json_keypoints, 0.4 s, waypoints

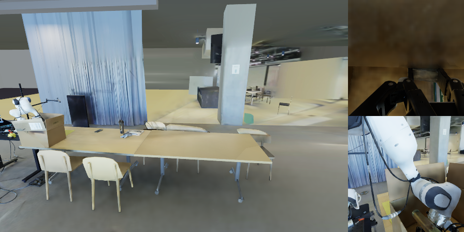R 394 -235 87, -56 -7 -83, -9 100 -2, 37. Camera 2949 -2300 1130, -14 95 -27, 99 14 0
{"arm": {"points": [461.2, -226.3, 185.7, 396.7, -263.2, 87.3, 391.4, -206.0, 86.1]}}

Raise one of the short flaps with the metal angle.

{"arm": {"points": [473.0, -226.2, 183.3, 404.9, -241.8, 85.2, 403.2, -221.5, 85.3]}}
